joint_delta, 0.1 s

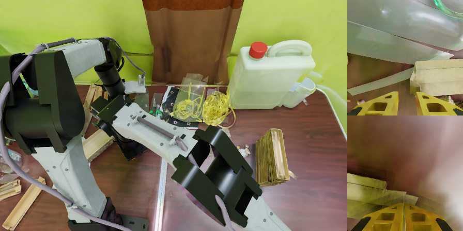R joints 62 147 128 -67 -7 111, 218 230 15, -8 12 -99, -74 -67 -2, 0. L joints 11 122 91 -66 2 74, 370 300 44, -9 -4 -99, -88 -46 10, 16. Camera 63 30 575, 48 14 -87, 17 -98 -7

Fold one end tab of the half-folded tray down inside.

R501510514484501501500 L500500499500500498499
